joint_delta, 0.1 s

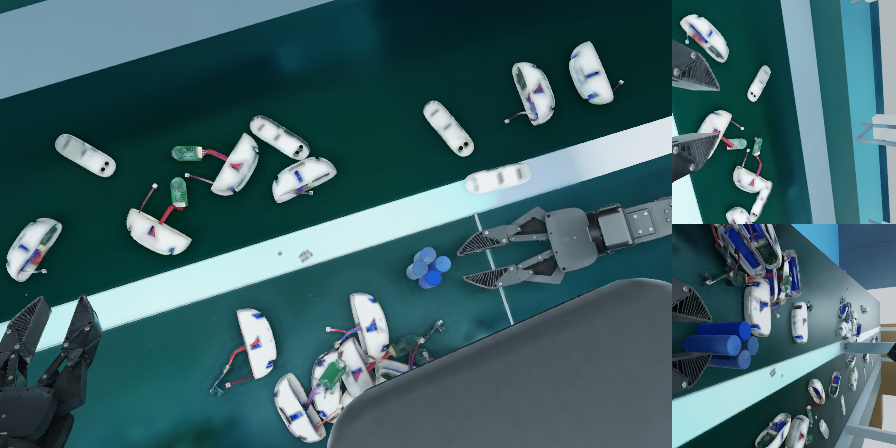R joints 123 -107 -50 -99 -27 -43 10, 184 -143 52, 8 91 -42, 100 -9 0, 29. L joints 100 44 54 -150 56 6 4, 264 329 199, 77 -23 -59, -27 -96 3, 42. Camera 164 52 837, 15 -5 -99, -31 -95 0

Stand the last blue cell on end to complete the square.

R468583504470494488564512 L500500500500500500500501
